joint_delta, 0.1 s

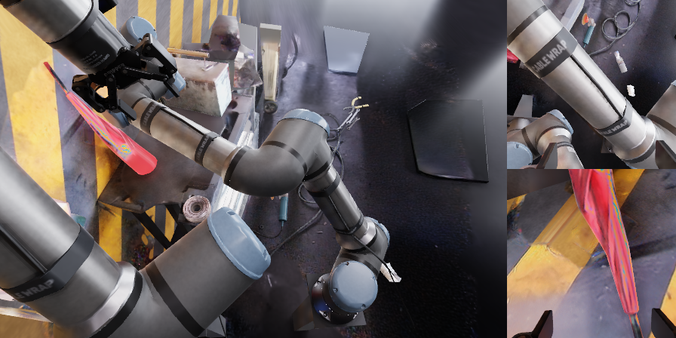R joints -35 -130 -45 -48 100 -178, 596 460 1315, 27 70 -66, -87 47 14, 87. L joints -51 -72 -48 -157 71 28, 242 163 1530, 11 -33 -94, 19 -92 34, 87. Camera -126 5 1850, 57 -2 -82, -6 -100 -2

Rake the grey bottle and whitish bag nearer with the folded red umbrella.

R527448540524511384500
